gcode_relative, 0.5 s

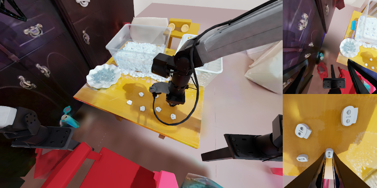R 168 -113 13, -2 -2 -100, 98 -17 -2, 19. L 280 445 318, 50 2 -87, 0 -100 -2, 98. Camera -83 0 424, 59 6 -81, 5 -100 -3

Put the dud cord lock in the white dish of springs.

T1 G91 G1 X-2.1 Y0.4 Z0.4 A-0.1 B0.2 C0.1 S9.8
